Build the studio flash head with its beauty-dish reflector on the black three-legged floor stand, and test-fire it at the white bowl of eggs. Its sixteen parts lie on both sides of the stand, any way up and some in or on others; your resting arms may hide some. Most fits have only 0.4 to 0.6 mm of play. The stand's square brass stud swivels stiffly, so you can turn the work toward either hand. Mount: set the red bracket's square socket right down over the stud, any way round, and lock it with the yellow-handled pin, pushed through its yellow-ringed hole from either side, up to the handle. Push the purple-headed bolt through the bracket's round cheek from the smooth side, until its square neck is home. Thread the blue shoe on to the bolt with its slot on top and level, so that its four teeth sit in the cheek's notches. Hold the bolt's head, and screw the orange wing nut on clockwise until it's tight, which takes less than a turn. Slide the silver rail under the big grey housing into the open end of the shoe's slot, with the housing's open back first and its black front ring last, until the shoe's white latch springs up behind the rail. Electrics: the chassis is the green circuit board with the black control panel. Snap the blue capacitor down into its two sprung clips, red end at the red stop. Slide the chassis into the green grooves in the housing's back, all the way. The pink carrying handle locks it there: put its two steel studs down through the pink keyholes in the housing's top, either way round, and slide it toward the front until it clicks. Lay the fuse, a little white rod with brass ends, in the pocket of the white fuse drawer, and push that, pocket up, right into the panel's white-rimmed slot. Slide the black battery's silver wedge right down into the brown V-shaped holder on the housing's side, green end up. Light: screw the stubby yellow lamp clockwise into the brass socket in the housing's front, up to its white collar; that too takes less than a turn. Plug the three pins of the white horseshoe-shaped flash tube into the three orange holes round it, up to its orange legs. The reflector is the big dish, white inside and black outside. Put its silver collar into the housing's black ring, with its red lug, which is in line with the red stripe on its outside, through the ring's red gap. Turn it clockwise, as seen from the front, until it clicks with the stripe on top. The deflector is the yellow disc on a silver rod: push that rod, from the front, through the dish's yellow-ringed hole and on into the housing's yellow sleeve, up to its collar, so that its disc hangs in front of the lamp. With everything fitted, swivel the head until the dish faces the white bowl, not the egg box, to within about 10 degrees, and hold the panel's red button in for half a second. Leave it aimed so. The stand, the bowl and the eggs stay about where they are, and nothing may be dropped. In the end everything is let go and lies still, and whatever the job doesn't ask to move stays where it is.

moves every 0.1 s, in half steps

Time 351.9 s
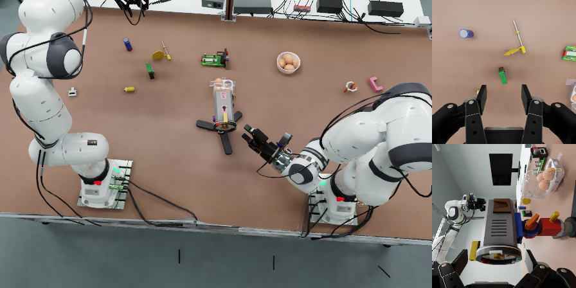C569 R528769368426499568499600500088e617656320 L414743492502600502600498498053e380665375

L424524501513546479500
L428544499517542469500
L448540492513534471500
L449536488515530471500
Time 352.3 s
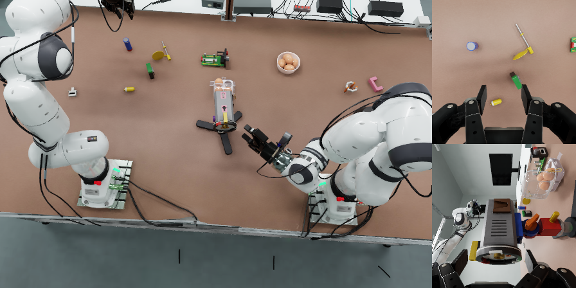C569 R528769368426499568499600500088e617656320 L401750494513599507597489480053e375662371

L453528488519530471500
L460522490519528471500
L450526492521528473500
L446528494523528473500
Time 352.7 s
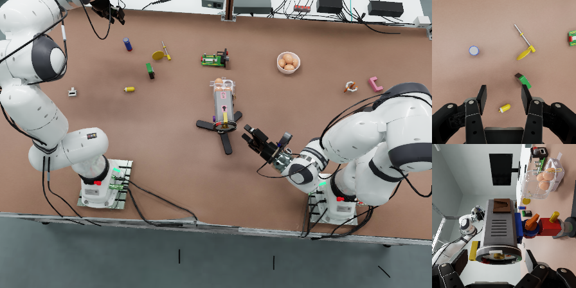C569 R528769368426499568499600500088e617656320 L390756492526596513592479468053e371660367

L452526498523528473500
L450530500525528473500
L450534504527528473500
L456530508525526473500
